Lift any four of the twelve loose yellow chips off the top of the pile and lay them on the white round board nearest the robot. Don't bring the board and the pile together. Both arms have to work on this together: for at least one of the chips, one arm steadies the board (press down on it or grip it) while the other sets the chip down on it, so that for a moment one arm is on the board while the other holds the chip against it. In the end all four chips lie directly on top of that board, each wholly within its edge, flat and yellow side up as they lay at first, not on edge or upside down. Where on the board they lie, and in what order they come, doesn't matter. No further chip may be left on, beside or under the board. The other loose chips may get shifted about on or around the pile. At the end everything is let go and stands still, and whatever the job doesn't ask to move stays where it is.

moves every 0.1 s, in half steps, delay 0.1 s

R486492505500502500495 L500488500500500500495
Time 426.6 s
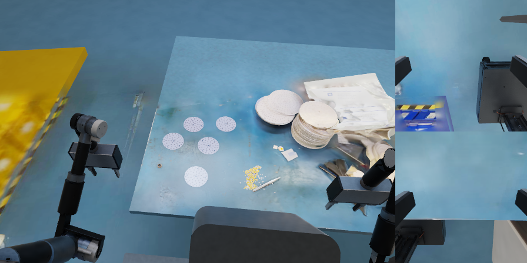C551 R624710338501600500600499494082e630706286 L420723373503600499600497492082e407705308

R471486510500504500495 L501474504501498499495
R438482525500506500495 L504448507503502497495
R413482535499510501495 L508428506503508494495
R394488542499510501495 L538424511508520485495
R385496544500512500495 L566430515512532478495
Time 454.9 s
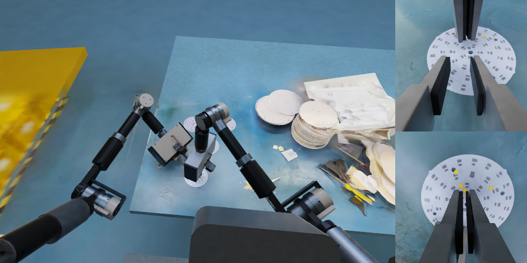C551 R507718372500600500457500410002e567672314 L501718377566554447437501422016e422682334

hold
hold
hold
hold
hold
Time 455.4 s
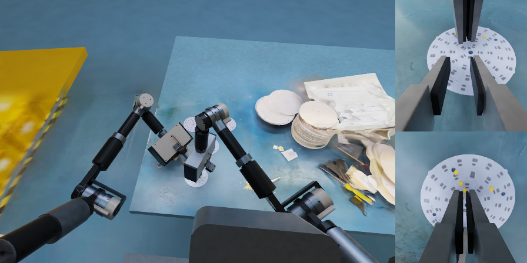C551 R506718372500600500456500410002e567672314 L501718377566554447437501422016e422682334

R494502500
R492504500
R493506501
R493506501
R497506500
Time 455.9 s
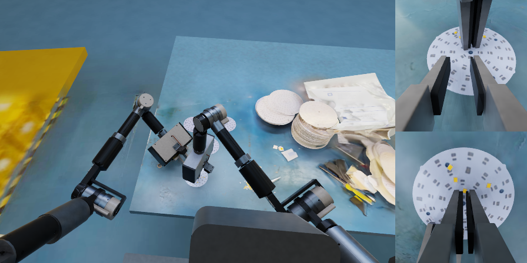C551 R505720371500600500456500410002e567671314 L501718377566554447437501422016e422682334

R500506500
R499506499
R500504500
hold
hold
R500500500500500500514
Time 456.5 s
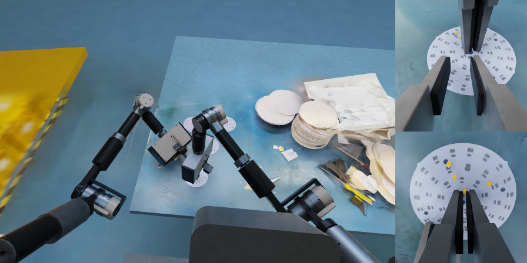C551 R504720371500600500457500410002e567671315 L501718377566554447437501422016e422682334

R500500500500500500509
hold
hold
hold
hold
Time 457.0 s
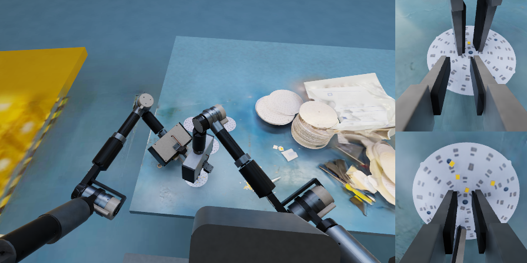C551 R505720372500600501456501410011e568671315 L501718377566554447437501422016e422682334

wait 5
R500494500 L500500500
R500488500 L500496500
R510466496 L499496499
R520446495 L499494501
R543440490 L499492501
R560438482e523524495 L500488500
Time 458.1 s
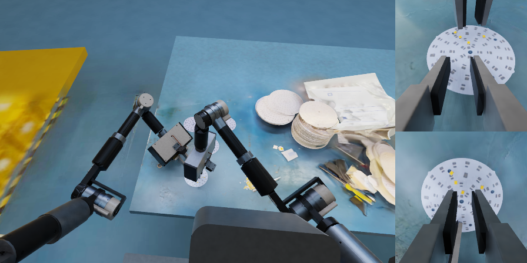C551 R508713370501600500457500410011e569671315 L501718377565554447437500422016e422682334

R551456487e512524489 L496478504
R533474488 L490468510
R523484492 L488468511
R516490496 L488470508
R507494499 L491478505
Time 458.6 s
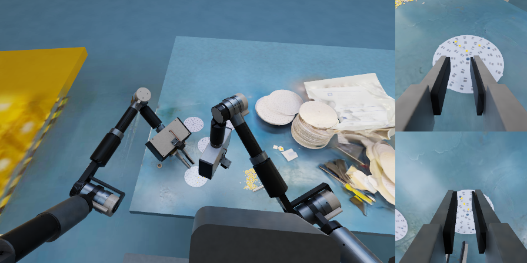C551 R518704367501600501456501410011e573675315 L499712379565555447437500423016e421680336

Re489506491 L494486505
Re488506490 L497494503
hold
hold
hold
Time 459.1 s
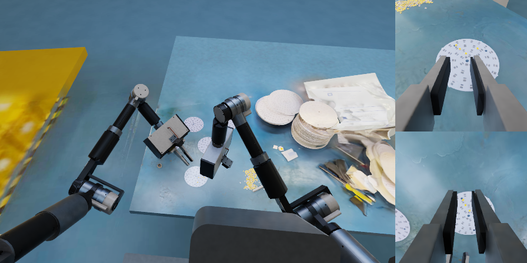C551 R519703367501600501456501410011e572675314 L498709379565555447437500423016e421679337

hold
hold
hold
hold
hold
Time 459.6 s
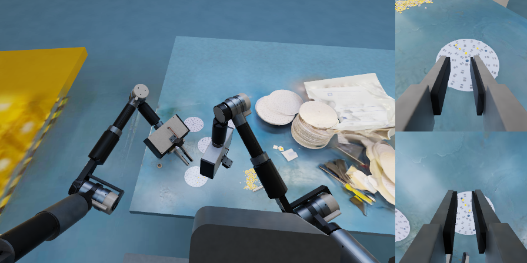C551 R519703367501600501456501410011e572675314 L498709380565555447437500423016e421679337

hold
hold
hold
hold
hold
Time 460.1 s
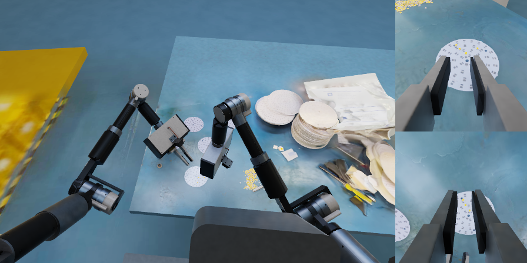C551 R519703367501600501456501410011e572675314 L498709379565555447437500423016e421679337

done
